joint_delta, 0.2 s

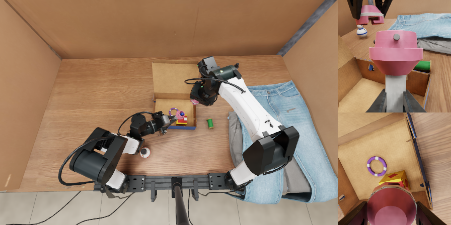R joints 20 103 92 -67 -10 44, 354 -98 185, 15 23 -96, -39 -88 -27, 40. L joints -22 102 20 68 45 16, 281 2 133, 36 -92 -16, -93 -35 -11, 16. Camera 43 25 826, 36 0 -93, -3 -100 -1

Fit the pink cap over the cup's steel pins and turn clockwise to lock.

R561407464468450714489 L500500500500500500484
